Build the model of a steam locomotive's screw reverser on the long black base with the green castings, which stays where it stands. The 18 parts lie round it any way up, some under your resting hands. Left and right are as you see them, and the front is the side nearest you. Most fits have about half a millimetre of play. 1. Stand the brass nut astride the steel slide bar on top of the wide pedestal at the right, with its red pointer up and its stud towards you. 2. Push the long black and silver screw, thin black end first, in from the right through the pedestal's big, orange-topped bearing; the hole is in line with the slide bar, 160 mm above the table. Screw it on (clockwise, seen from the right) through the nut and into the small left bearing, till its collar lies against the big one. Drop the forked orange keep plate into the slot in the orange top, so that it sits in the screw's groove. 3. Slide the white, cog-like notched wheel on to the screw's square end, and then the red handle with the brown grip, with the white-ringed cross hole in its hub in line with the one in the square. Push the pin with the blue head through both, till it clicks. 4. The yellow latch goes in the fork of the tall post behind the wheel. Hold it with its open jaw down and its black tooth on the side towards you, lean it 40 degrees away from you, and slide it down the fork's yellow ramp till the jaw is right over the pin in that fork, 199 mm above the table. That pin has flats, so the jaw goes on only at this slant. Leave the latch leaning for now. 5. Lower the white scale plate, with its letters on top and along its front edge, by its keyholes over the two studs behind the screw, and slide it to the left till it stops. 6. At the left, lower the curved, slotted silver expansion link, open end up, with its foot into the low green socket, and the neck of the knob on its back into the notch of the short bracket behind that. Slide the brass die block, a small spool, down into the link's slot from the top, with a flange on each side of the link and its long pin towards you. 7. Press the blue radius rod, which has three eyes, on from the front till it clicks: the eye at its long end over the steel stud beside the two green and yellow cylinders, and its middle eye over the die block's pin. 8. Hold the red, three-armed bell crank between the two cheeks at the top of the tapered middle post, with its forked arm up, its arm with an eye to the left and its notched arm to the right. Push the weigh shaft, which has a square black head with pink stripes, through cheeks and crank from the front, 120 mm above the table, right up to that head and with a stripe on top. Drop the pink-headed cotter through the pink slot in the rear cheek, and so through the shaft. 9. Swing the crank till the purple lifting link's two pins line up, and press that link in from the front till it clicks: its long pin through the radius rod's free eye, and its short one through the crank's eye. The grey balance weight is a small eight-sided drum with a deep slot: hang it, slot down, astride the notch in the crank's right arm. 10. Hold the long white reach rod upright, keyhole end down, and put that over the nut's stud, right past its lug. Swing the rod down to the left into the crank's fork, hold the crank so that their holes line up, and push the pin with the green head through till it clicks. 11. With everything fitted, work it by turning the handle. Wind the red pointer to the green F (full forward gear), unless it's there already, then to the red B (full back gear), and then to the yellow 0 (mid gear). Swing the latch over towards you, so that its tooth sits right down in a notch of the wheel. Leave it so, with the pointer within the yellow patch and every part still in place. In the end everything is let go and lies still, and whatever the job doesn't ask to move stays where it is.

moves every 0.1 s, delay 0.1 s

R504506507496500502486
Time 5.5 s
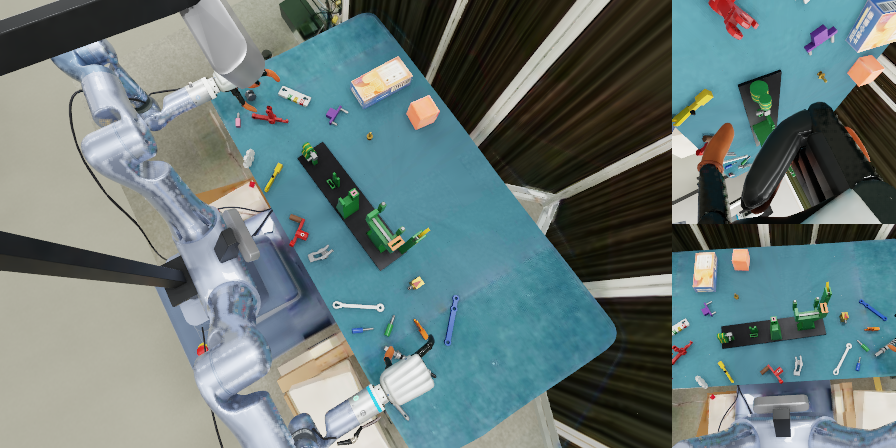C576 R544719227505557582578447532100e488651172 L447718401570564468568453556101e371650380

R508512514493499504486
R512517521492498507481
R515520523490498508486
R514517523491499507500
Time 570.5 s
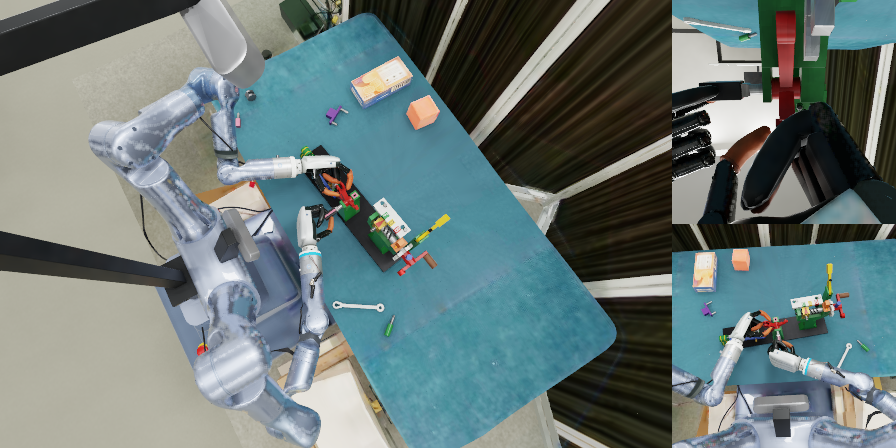C576 R494734314548580536440501580017e474696192 L504725328559507420580500560026e432669374

R507500503e511498503
R500500500
R500500500
hold
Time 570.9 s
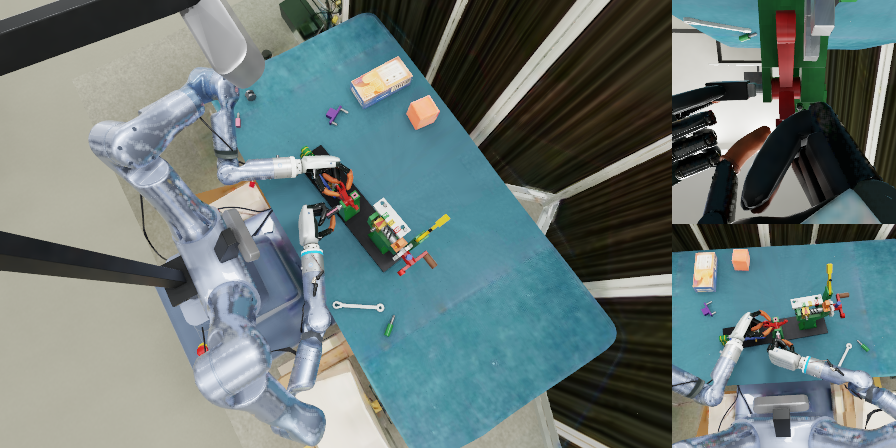C576 R495734315548580535440501580017e476695192 L504725328559507420580500560026e432669374

hold
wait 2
R502501500
R503501499
R503501500
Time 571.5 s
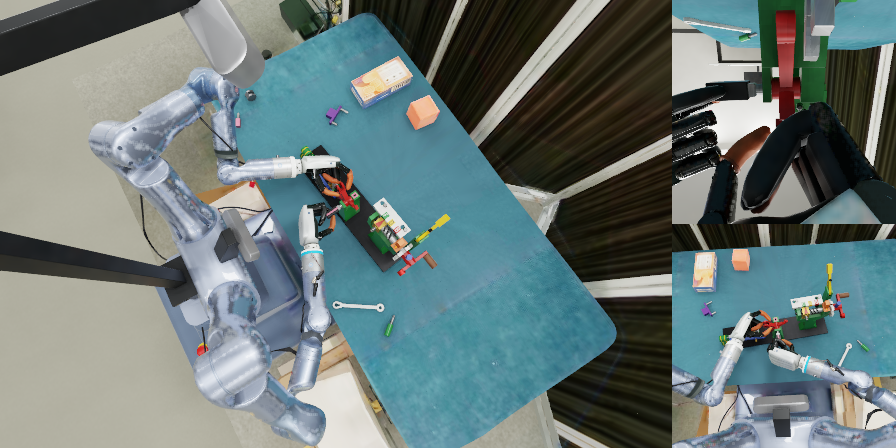C576 R496734315549580536440501580017e476695193 L504725328559507420580500560026e432669374

R503501500
R504501501
R505501501
R505501501
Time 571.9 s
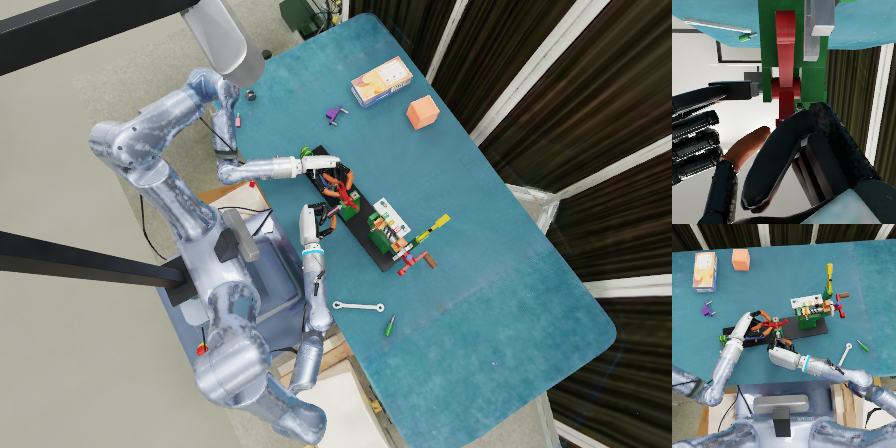C576 R496734315549580536439501580017e477696193 L504725328559507420580500560026e432669374

R505501502
R505501502
R504501501
R504500501
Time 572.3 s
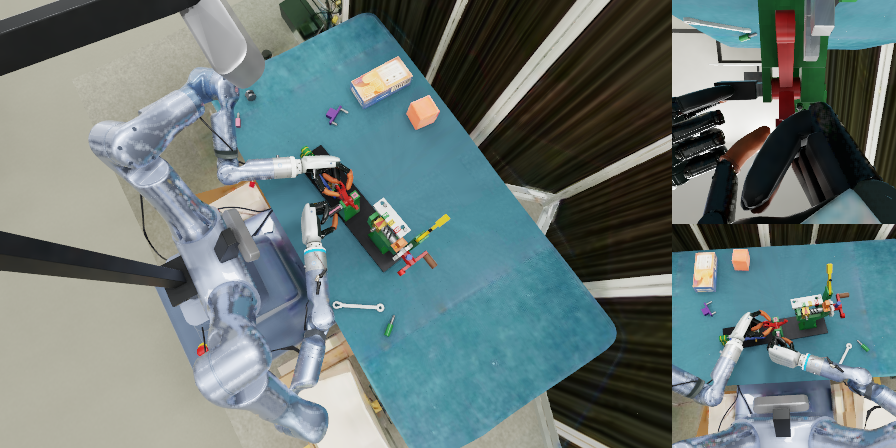C576 R497734316549580536439501579017e478696194 L504725328559507420580500560026e432669374

R500500500
R500500500500500500490
hold
hold
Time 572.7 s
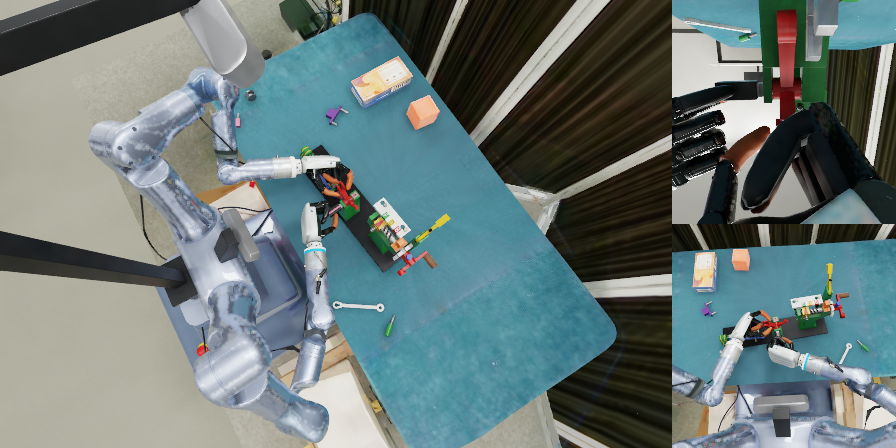C576 R497734316548580536439501580017e478696194 L504725328559507420580500560026e432669374

hold
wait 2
R501501499
hold
R501500500
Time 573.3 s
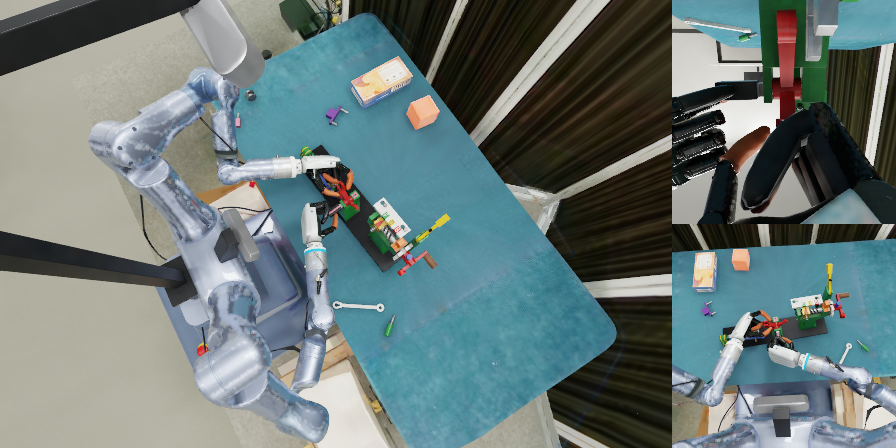C576 R497734316549580536439501579017e478696194 L504725328559507420580500560026e432669374

hold
R501500501
hold
R501500500
R500500499
hold
R501500499
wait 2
R501500499
R501501499
R503501501
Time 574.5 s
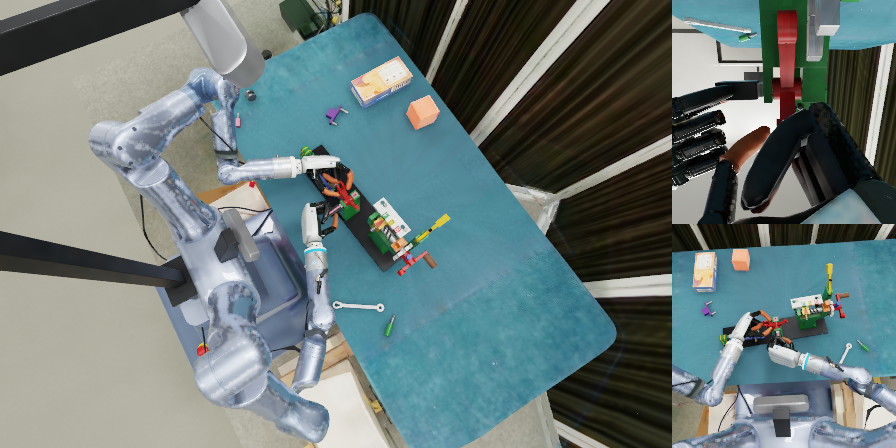C576 R497734316548580536439501579017e478696194 L504725328559507420580500560026e432669374

R504501502e506498502
R503501501
R501501500
R500501499
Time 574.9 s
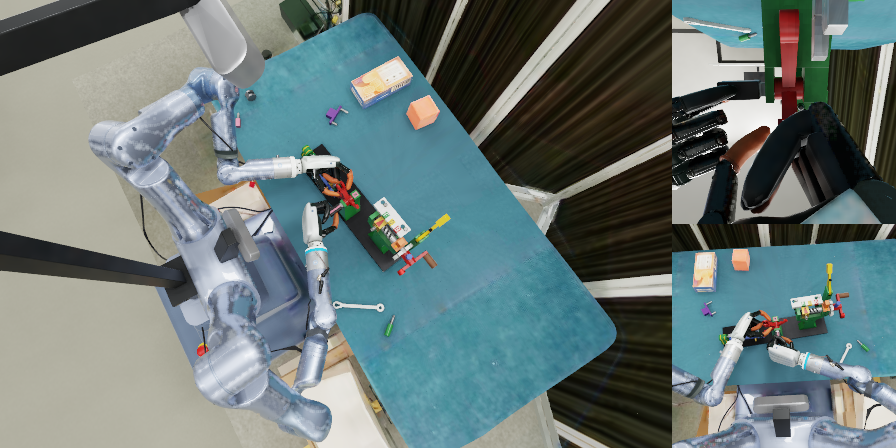C576 R498734317548580536439501579017e479695194 L504725328559507420580500560026e432669374

R500500499
hold
R501500500
R502500500
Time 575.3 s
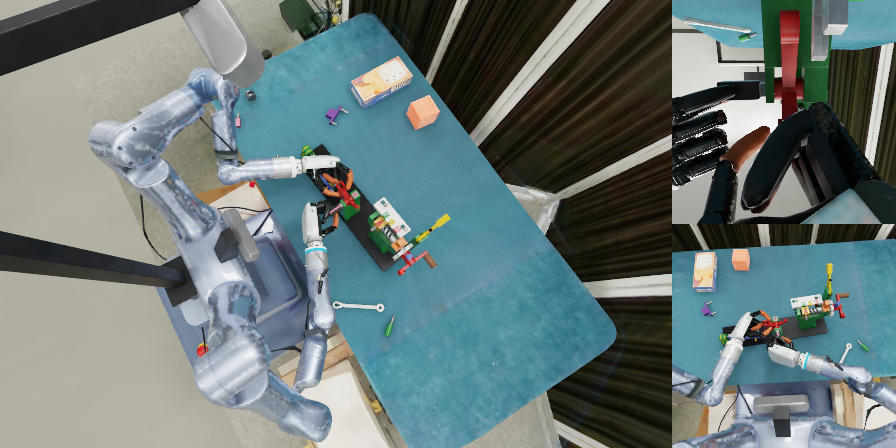C576 R498734317548580536439501579017e479695194 L504725328559507420580500560027e432669374

R502500500
R502500500
R502500500
R502500500
R502500500
hold
hold
R501500500
R500500500
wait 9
R500501500501500501490
R500501501
R500501501502499502490
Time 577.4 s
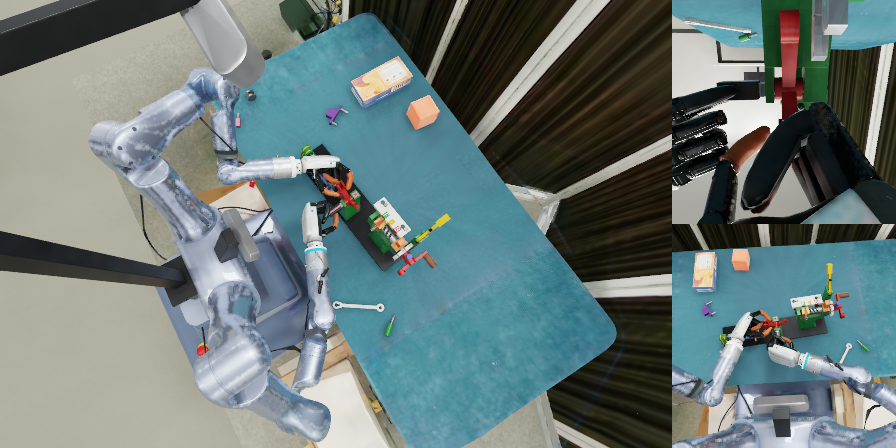C576 R498734317548580536439500579017e479696194 L504725328559507420580500560027e432669374

hold
R499500499502500502490
R498500499502500502490
R499501500
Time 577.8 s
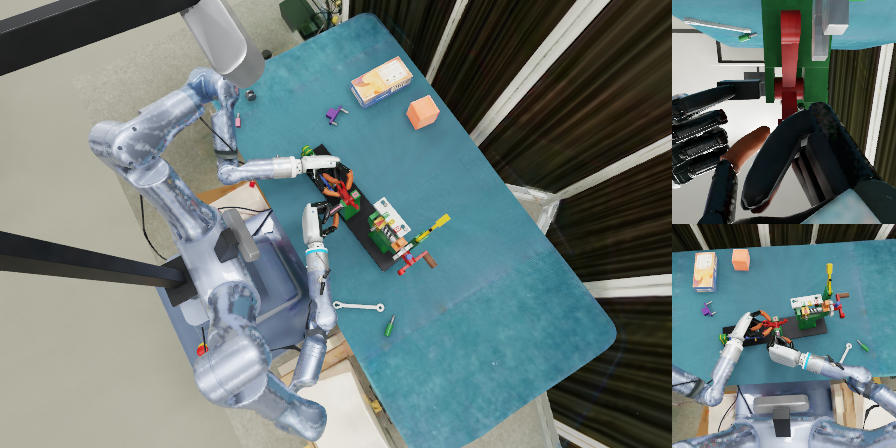C576 R498734317547580539439497579017e477697195 L504725328559507420580500560027e432669374

R501501501501500501490
hold
R500500500502500501490
hold
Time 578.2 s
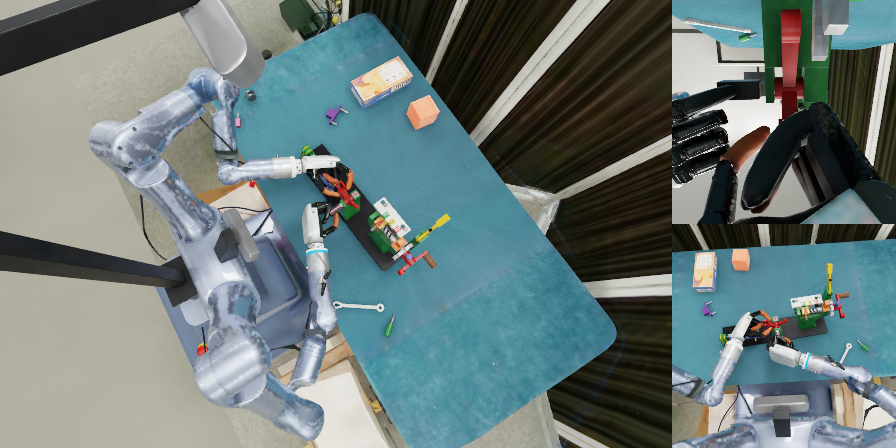C576 R498735317546579540439496579017e475697195 L504725328559507420580500560027e432669374

R499500500501500502490e504498499
Re506497499
R501500501501500502490
hold
